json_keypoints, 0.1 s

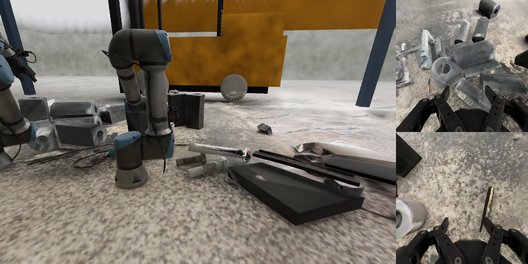R 475 -450 70, 27 -19 -94, -89 -41 -17, 87. L 370 449 416, 48 1 -87, 0 -100 -1, 88. Camera -710 -795 509, 94 12 -33, 13 -99 1
{"right": {"points": [442.9, -426.9, 183.3, 523.0, -427.5, 79.1, 427.2, -471.8, 60.8]}, "left": {"points": [311.3, 447.5, 521.2, 369.4, 395.0, 415.6, 369.6, 502.5, 416.9]}}

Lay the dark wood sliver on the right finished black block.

{"right": {"points": [428.7, -444.1, 169.8, 496.5, -466.4, 59.4, 392.8, -494.4, 53.7]}}
